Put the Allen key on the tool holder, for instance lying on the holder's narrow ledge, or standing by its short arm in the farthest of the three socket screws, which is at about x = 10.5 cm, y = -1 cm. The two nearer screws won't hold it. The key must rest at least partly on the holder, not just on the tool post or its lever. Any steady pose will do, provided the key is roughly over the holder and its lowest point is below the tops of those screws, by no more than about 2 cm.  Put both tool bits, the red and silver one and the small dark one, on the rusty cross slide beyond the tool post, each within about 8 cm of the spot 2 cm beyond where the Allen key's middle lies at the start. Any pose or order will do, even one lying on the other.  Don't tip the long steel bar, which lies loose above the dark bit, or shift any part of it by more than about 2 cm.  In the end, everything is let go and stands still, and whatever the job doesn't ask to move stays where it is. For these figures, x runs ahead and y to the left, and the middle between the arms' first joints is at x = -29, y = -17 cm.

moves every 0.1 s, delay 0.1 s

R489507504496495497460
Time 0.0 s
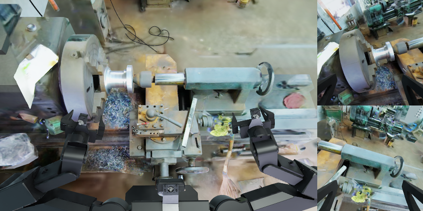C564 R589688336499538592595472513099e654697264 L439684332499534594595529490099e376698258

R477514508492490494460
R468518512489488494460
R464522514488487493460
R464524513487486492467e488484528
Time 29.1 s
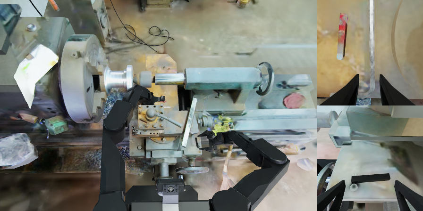C564 R566817339412547500499499600076e634736299 L497804394526596504501503400031e457722335

R500500500500500500500 L500500500
R500500500 L500500500
hold
hold
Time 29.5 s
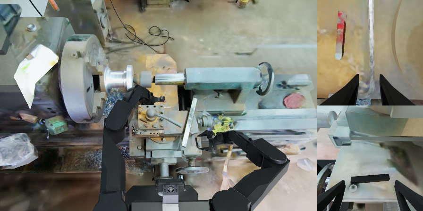C564 R566817340412547500499499600076e634736299 L497804394526596503501503400031e457721335

R496498500 L500500500500500500469
R494498499500500501500 L500500500500500500469
R491498498500500502500 L499500502501499500483
R489499498 L500500500500500500494
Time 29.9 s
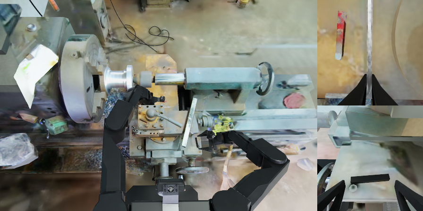C564 R566817340412548500499499600076e634736299 L497804394526596503501503400007e458721335

R489499497 L499500500500500500494
R489499496499500503500 L500500499500500500494
R488500496499499503500
R489500496499499503500
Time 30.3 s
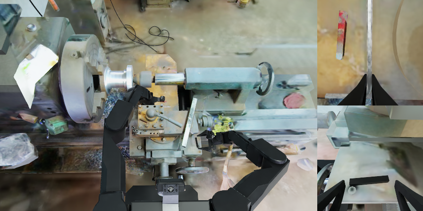C564 R565817340412547501500498600076e634736299 L497804394526597504501504400007e458721335

R490500496
R492500497
R492500497
R492500497 L502500499
R493500497 L502500499
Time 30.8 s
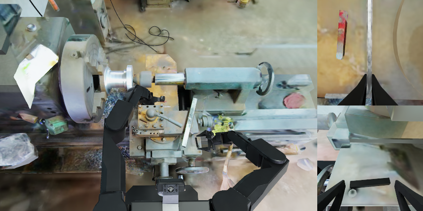C564 R564817340411546501500498600076e634736300 L496804394526597504501504400007e458721335

R494500498 L502500499
R496500499
hold
hold
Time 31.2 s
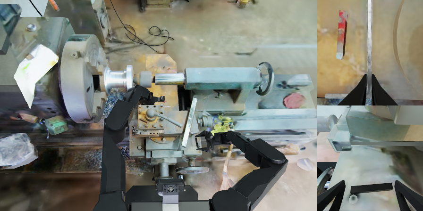C564 R563817339411545500499499600076e634737300 L496804394526597504501504400007e458721335

hold
hold
R501499500500500500460
R501500500500500500460
R501500501500500500460
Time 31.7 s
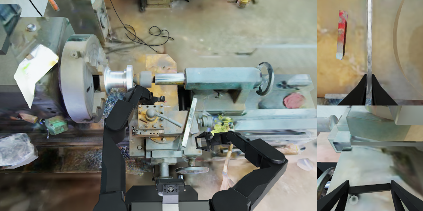C564 R562817339411545500499499600062e634737300 L497804394526597504501504400007e458721335

R501500501500500500460
R502500501500500499460
R501500501500500499460
R501500501
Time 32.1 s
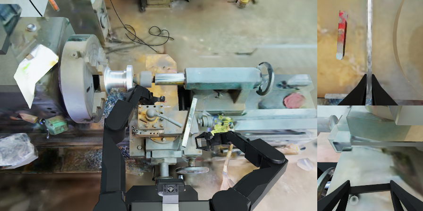C564 R562817339411545500499499600060e634737299 L497804394526597504501504400007e457721335

R501499501
R501500501
hold
R504491498500502500490 L501486500
R507481495501503500490 L501473500500501501494
R511469487501503501490 L498460502
R516461485501504501490 L495447509503500498494
R513447489502503500490 L492446508503499497494
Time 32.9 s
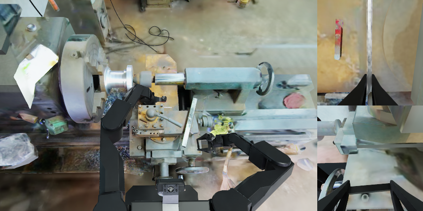C564 R565812335411546502502501600060e638733295 L498797392524597501499501400007e453718335

R510439491503502500490 L491451503502499497494
R506432501505501500490 L491457498502501497494
R505433508504502499490 L491457495503501496494
R495438522506501498490 L491455494504501496494
